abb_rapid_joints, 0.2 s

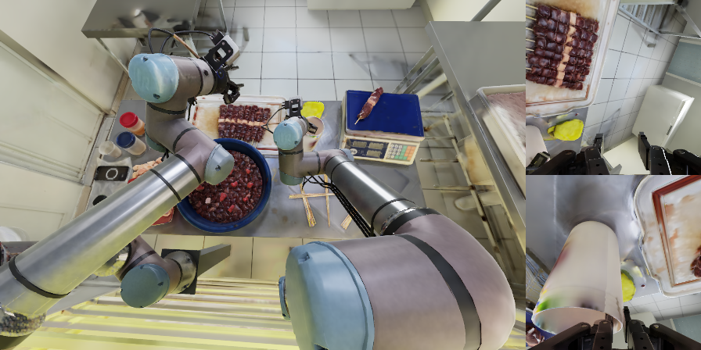R joints 98 -73 121 -177 -113 26, 610 -191 158, 64 -31 -71, 44 90 0, 14. L joints 54 -89 107 -158 -82 50, 622 56 368, 69 -34 -64, 73 26 64, 44. Camera 166 -49 812, 30 3 -95, 4 -100 -2
T_ROB_R: MoveAbsJ [97.9,-73.2,120.9,-177.0,-112.7,26.1], vmax, fine, tool0;
T_ROB_R: g_MoveTo 13.9;
T_ROB_L: MoveAbsJ [53.6,-88.6,107.3,-158.2,-81.8,50.3], vmax, fine, tool0;
T_ROB_L: g_MoveTo 44.3;

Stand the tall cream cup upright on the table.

T_ROB_R: MoveAbsJ [98.3,-75.8,120.8,-174.1,-112.9,26.5], vmax, fine, tool0;
T_ROB_R: g_MoveTo 44.2;
T_ROB_L: g_MoveTo 43.5;
